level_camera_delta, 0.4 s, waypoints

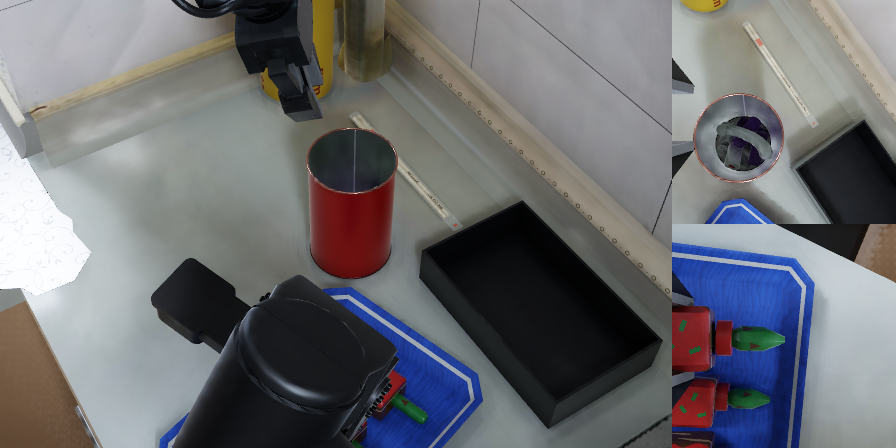R -42 747 399, -14 97 21, 59 -9 80, 42. L -28 610 684, 24 96 16, 0 16 -99, 33. Camera 829, 0 76 65, 100 0 0

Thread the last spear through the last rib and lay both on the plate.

R497532498491509506458 L503498503501500500501
